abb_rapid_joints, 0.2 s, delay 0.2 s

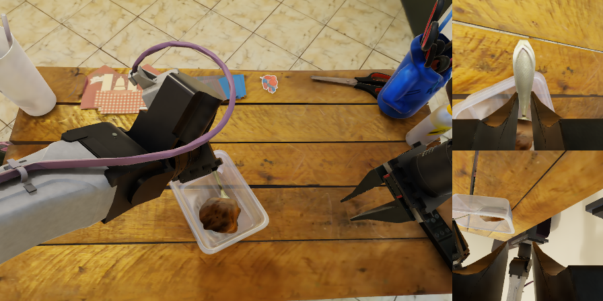R joints -11 78 54 -73 -23 53, 183 -202 124, -2 41 -91, -91 -38 -15, 25. L joints -42 91 52 -15 -11 -54, 289 10 71, 57 -24 -79, 15 -91 39, 13. Camera 67 1 563, 43 -4 -90, -4 -100 3
T_ROB_R: MoveAbsJ [-11.4,77.9,54.4,-72.7,-23.3,52.7], vmax, fine, tool0;
T_ROB_R: g_MoveTo 25.0;
T_ROB_L: MoveAbsJ [-41.7,90.7,52.0,-14.6,-11.1,-54.1], vmax, fine, tool0;
T_ROB_L: g_MoveTo 12.9;

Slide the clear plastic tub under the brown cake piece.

T_ROB_R: g_MoveTo 25.9;
T_ROB_L: MoveAbsJ [-47.7,104.8,73.9,-40.3,-25.8,-67.7], vmax, fine, tool0;
T_ROB_L: g_MoveTo 0.0;
